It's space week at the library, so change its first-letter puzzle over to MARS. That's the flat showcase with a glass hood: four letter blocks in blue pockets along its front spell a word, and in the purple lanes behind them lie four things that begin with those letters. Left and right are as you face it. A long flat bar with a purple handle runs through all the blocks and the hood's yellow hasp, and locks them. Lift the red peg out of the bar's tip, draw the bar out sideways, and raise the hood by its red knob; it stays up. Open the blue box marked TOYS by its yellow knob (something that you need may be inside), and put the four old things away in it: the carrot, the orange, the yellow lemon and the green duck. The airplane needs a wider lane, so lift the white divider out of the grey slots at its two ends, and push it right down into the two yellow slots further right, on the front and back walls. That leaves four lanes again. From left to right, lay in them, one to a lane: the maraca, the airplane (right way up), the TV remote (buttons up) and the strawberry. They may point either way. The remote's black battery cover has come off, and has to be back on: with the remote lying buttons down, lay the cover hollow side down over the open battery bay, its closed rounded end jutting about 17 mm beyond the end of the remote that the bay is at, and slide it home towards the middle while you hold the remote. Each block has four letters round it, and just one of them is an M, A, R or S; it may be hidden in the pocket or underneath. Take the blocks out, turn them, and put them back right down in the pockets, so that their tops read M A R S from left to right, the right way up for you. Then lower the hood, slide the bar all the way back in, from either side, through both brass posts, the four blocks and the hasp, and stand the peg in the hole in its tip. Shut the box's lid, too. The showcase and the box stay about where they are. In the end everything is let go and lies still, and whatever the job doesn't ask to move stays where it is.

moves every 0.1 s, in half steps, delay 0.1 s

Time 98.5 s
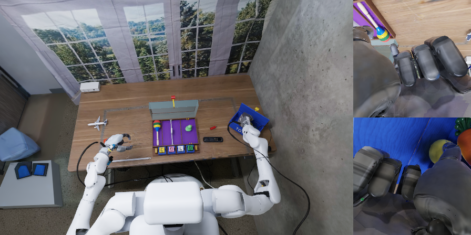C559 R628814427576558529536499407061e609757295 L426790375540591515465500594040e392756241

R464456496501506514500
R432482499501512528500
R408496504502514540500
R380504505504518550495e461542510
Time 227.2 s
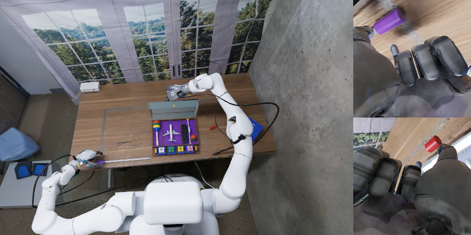C559 R493762445495580560600500507043e572709359 L371826358521598502489500599040e372730258

R496496502
R494498498
R494498498
R494498498
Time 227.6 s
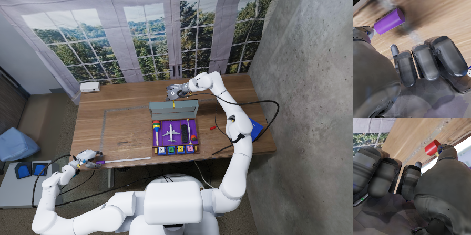C559 R493762445496579561600500507043e571707359 L371826358521598502489500599040e372730258

hold
hold
hold
R500514506
R499528514496500500500
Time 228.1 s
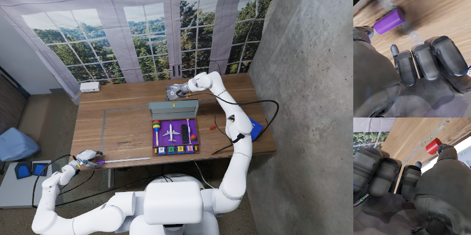C559 R492762445496579561600500507043e570707359 L371826358521598502489500599040e372730258

R499538518
R499536518496500500500
R499528514
R499524512
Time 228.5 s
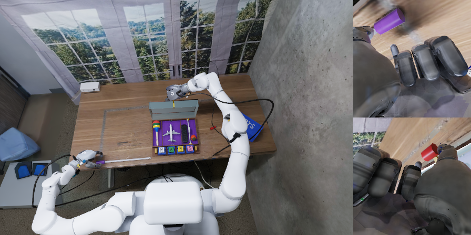C559 R492768448495581559600500508043e565707360 L371826358521598502489500599040e372730258

R498512508500502500495
R500506502500502500495
R498502500500500500491
R498500498500500500491e502492500
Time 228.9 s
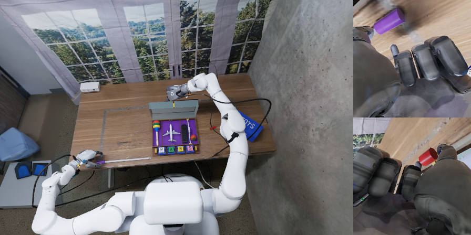C559 R492771450496581559600500507039e563707360 L371826358521598502489500599040e372730258

R500500500500500500491
R506500502500500500491
R502498502500500500491
R498498502500500502491
